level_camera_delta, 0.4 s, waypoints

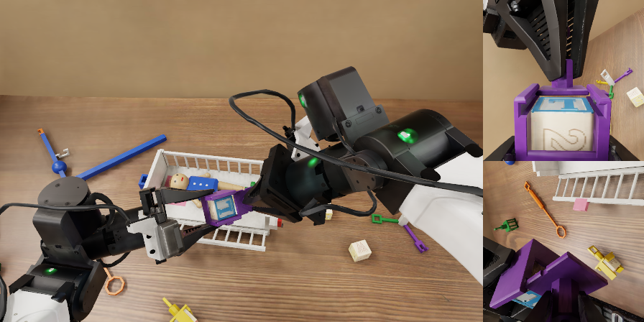R 3 433 258, -66 73 17, 71 69 -18, 15. L -63 453 257, 95 6 30, 20 63 -75, 42. Camera 703, -3 80 61, 100 4 0

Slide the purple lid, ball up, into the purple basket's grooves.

R502500501503505494485 L499502500499499500488
